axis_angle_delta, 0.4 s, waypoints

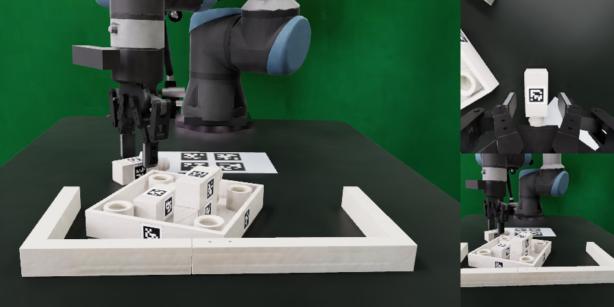R 375 -134 41, 1 0 -100, -80 -60 0, 55. Camera 1080 -62 239, -96 9 -27, 8 100 4

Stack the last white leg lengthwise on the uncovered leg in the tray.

position: 0.0 0.1 -0.2; rotation: 0.59 0.59 0.55 0.9; gripper: 1.3
